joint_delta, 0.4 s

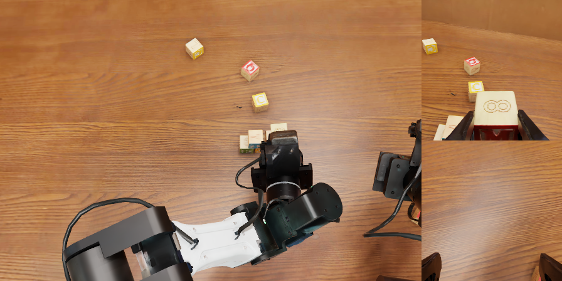R joints -9 50 38 -45 -1 0, 239 -288 155, 56 -9 -82, -15 -99 0, 72. L joints -68 107 51 21 -62 -41, 294 -78 145, 96 -4 -28, 1 -99 17, 30. Camera 12 33 907, 35 2 -94, -1 -100 -2

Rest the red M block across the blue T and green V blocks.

L543609446781494720486
